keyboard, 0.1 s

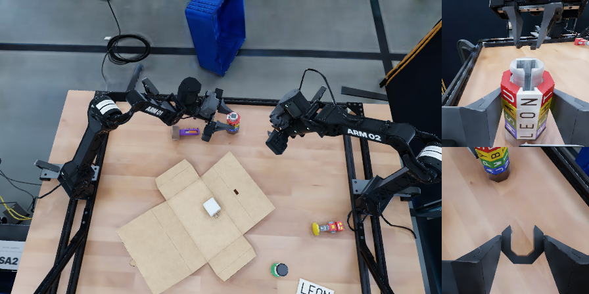R 192 913 438, -41 87 28, 58 1 81, 43. L 51 931 483, 95 21 -21, -22 1 -98, 44. Camera 992, 1 92 38, 100 -1 0

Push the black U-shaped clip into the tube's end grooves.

R> a7 r3 w2 q2 x43 L> x44
